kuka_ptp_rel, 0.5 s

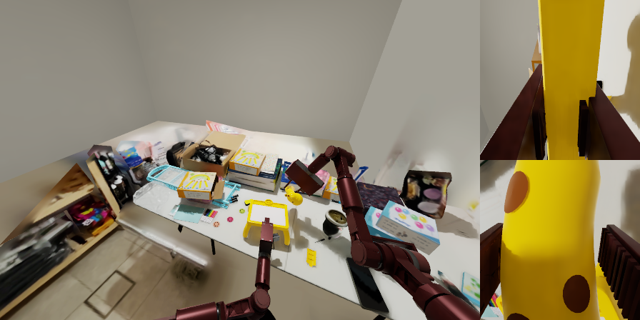R joints 165 -85 -81 -42 16 98 38, 760 -265 139, 26 35 -90, -61 -66 -43, 47. L joints 51 106 -7 -55 62 63 -13, 597 -126 90, 98 -20 -4, -4 1 -100, 11. Base. Camera 95 -1 705, 87 0 -50, 0 -100 1

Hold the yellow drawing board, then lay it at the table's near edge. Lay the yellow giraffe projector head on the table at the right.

R: PTP_REL {A1 -5.57, A2 2.89, A3 -9.69, A4 -6.16, A5 -3.54, A6 -9.94, A7 -25.36}
R: GRIP(1.2)
L: GRIP(0.0)
